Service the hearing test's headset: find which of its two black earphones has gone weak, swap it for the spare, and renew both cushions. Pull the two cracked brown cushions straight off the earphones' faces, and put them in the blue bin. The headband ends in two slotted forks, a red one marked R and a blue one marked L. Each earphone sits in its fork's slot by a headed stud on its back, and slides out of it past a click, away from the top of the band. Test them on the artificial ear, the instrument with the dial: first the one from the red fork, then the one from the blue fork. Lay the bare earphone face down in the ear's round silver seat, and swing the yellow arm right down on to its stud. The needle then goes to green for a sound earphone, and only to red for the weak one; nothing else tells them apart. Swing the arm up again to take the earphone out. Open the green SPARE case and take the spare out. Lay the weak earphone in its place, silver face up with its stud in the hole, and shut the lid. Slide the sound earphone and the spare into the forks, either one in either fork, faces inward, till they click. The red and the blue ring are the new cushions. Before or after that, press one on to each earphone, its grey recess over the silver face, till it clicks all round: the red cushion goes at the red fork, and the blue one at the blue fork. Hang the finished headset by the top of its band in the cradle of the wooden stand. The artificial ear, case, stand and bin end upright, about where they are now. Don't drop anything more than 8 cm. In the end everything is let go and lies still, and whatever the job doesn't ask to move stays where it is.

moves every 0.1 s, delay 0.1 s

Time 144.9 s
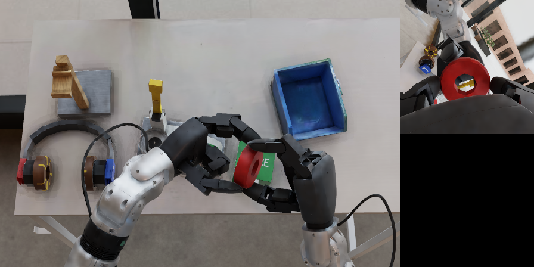C570 R520694311406512531509419558062e561713241 L518694312589481459543506590061e460708271

L500501501500499500490
hold
hold
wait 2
R500499500500500500522
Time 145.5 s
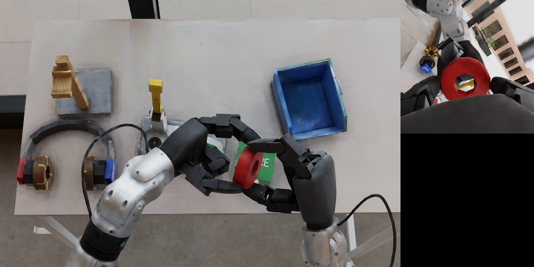C570 R520694311406513531508419559062e561713241 L518694312589481460542506590061e460708271

R500499500500500500522
R500499500500500500516
R502501502499501500511 L500499498
R502502502499501500508 L500499498
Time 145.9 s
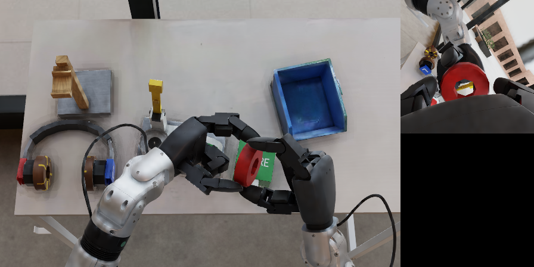C570 R519693310405512530508419558072e561713241 L518694312590482461541506591061e460708271

R501502501499501500507
R501502501499501500506
R501501501500501500505
R500500500500500500505
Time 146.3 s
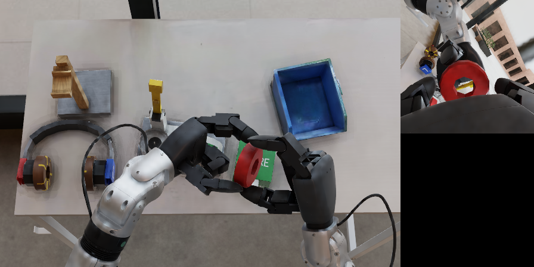C570 R520694311405512530508419558074e562713241 L518694312590481461541506591061e460708271

R500500500500500500505
R500500500500500500505
R508499497500500499505 L496505500503501504490
R517498494500500499505 L492510501505502508490
R525499493498502500505 L487517501510503513490
R528500494496504500500 L485520503513503517490
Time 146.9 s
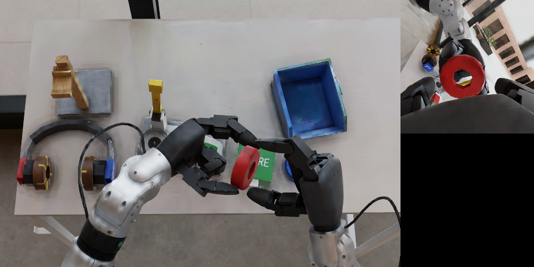C570 R526695309406514532509421561075e564711238 L515698311590493457544504590061e456707271

R525508500492509499505 L483522503515503518490
R520513504488512499505 L483523503515503518490
R518519508485515499505 L483523503515503518490
R518521508484516498505 L482523504515503519490
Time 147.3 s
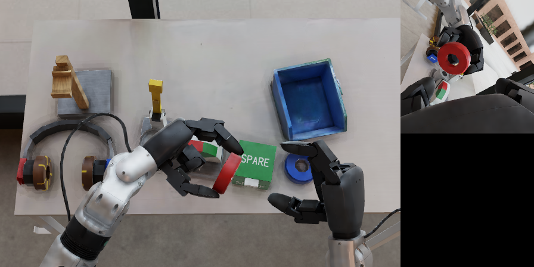C570 R532699310411520540515429569075e565710234 L510705311587517454547500588061e450705271

R518522509484516497505 L482523504515503519490
R518522508484516496505 L481522505515503519490
R518523508484516497505 L481522505515503519490
R518523508484516497505 L481522506516502519490
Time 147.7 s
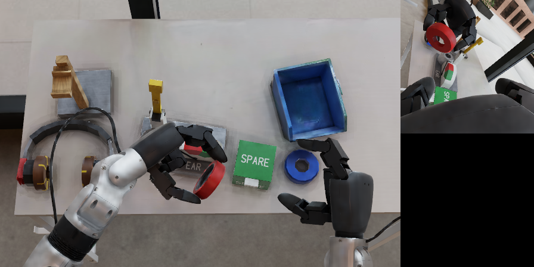C570 R538707313420531551528443578076e564710234 L503713311578543454552497585061e446703270

R518523508484516497505 L481522506516502518490
R518523508483516496505 L480522506516502518490
R518524507483516496505 L479523506516502519490
R519524507483516496505 L479524507515502519490
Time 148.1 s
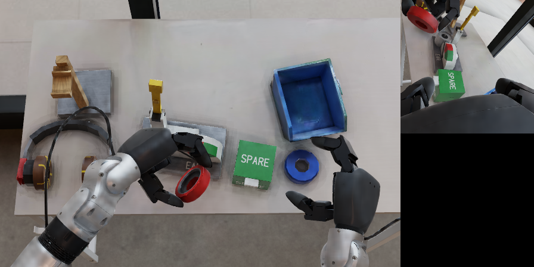C570 R543714316431543558541458581076e562712238 L497721312563566460557495582061e442701269

R519525506483516496505 L479523507516502519490
R520525506483517496505 L478523507516502519490
R521526506482517496505 L477523506516502519490
R521526506482517496505 L478523506516502518490
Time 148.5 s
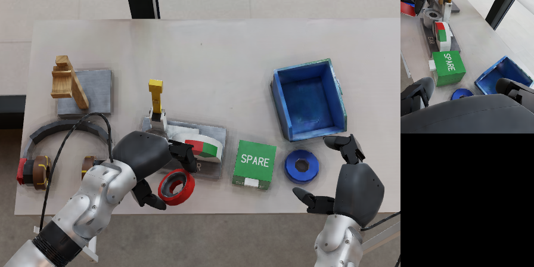C570 R549723320444558559556475579077e560713247 L490731312543586472562495578061e439700268

R521526506482517496505 L478522506516502519490
R521527505482517496505 L479522506516503519490
R521526505483516496505 L478522507516502519490
R522525505483516496505 L477522507517502519490
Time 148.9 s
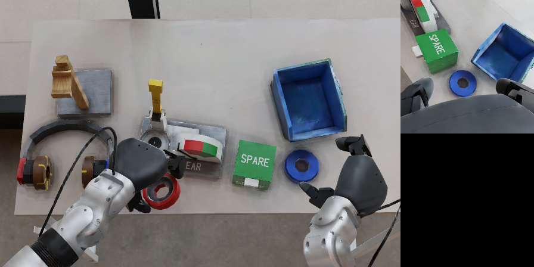C570 R554730322455570555568487572078e558713255 L485738312524596483567496574061e438699267

R521524506483516496505 L476522507516502518490
R520521505484515495505 L478520507514501517490
R516516502488511496505 L483514507511500513490
R514513501490509496505 L487512507508499508490
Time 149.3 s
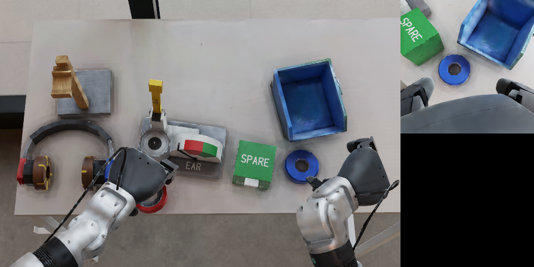C570 R559738324465581548579498562078e555711263 L480745313506600497570498571061e438700265

R512510503493508497505 L491512506505499505490
R511507504494508497505 L492512505504499504490
R510505503495506497505 L493509505503499503490
R507501502497503497505 L493508505503499502490
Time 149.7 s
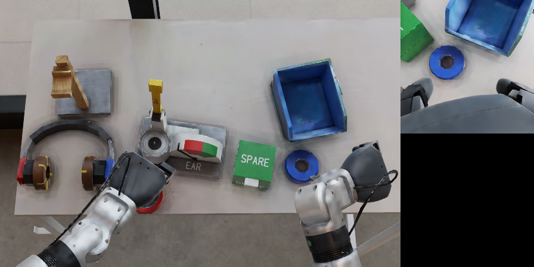C570 R562742325470585543584502555079e553710267 L479749313502600500571498571061e439702265

R505499501499502497500 L494508504
R503497502 L494508504
R503496503501500497500 L495508504
R504496503501500497500 L495505504
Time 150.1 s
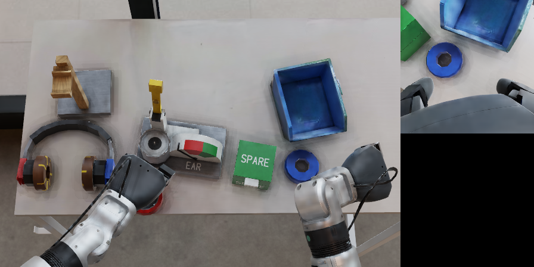C570 R562743325470586542584503554079e552710268 L479752313502600500571498571061e439702265

R503496503 L495503504
R503497502 L494501504
R502497502 L494501503
R501498501 L494501503
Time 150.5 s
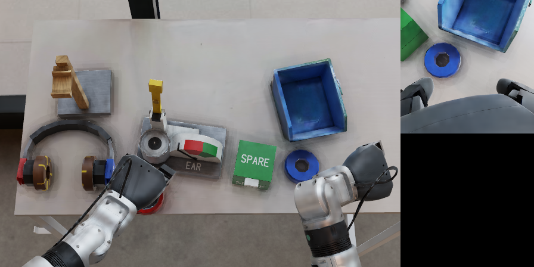C570 R563742325472586542584501554079e552710268 L479752313503600501571497570061e440703265

L494501503
L494501503
L495501502
L497501501
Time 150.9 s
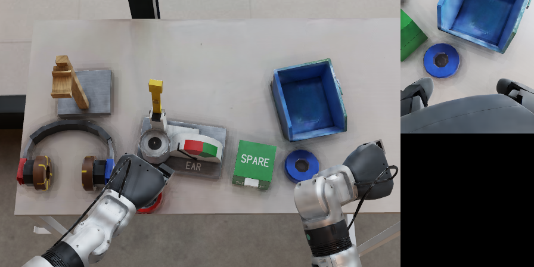C570 R563741326472586543584500554079e552710268 L478752314502600502571497571061e440703265

L498501500
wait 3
R492505500
R483509501
R476514501
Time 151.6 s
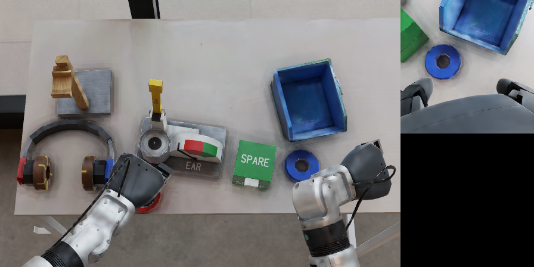C570 R560743325472586542584501554079e550710268 L478752314501600503570497571061e440703265

R475513502
R477511503
R486507503
R490508504
